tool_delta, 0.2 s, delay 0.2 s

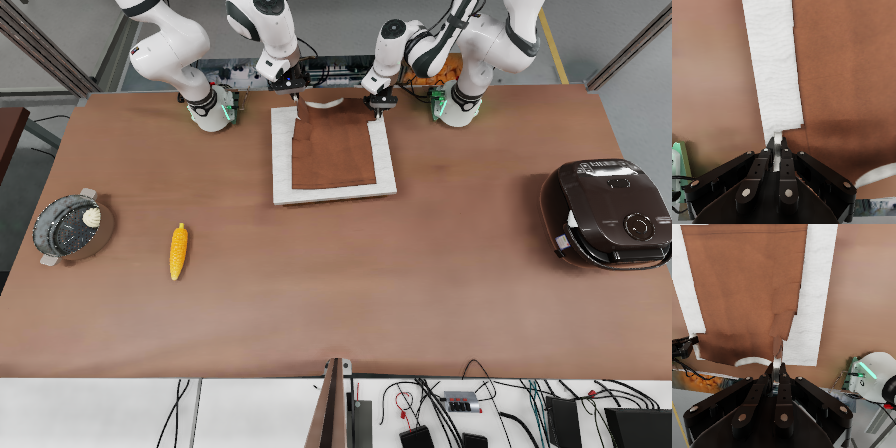R -154 792 752, 2 98 17, -99 4 -14, 12. L 154 948 799, 0 100 0, -100 0 3, 12. Camera 1052, -1 94 33, 100 1 0

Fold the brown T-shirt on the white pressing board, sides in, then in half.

R508434492496497503488 L500500500500500500488
